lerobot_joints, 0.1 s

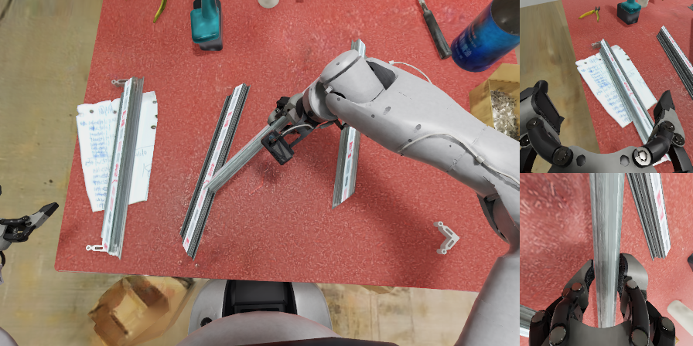R joints 21 -61 -25 -77 -72 -52 -11, 509 -59 76, 9 45 -89, 68 62 39, 30. L joints 102 -70 -147 -119 17 -49 -61, 349 442 186, 89 -37 -26, -39 -92 -2, 121. Camera 234 -2 753, 22 -1 -97, -4 -100 0
{"right_j1.pos": 20.6, "right_j2.pos": -61.1, "right_j3.pos": -25.3, "right_j4.pos": -77.0, "right_j5.pos": -72.5, "right_j6.pos": -51.9, "right_j7.pos": -11.1, "right_grip.pos": 25, "left_j1.pos": 102.5, "left_j2.pos": -69.5, "left_j3.pos": -146.8, "left_j4.pos": -118.8, "left_j5.pos": 17.0, "left_j6.pos": -49.5, "left_j7.pos": -61.3, "left_grip.pos": 100}

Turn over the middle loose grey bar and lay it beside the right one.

{"right_j1.pos": 22.2, "right_j2.pos": -63.2, "right_j3.pos": -25.2, "right_j4.pos": -78.1, "right_j5.pos": -53.5, "right_j6.pos": -54.5, "right_j7.pos": 7.9, "right_grip.pos": 13, "left_j1.pos": 104.9, "left_j2.pos": -68.0, "left_j3.pos": -146.3, "left_j4.pos": -118.8, "left_j5.pos": 18.0, "left_j6.pos": -48.7, "left_j7.pos": -57.8, "left_grip.pos": 100}
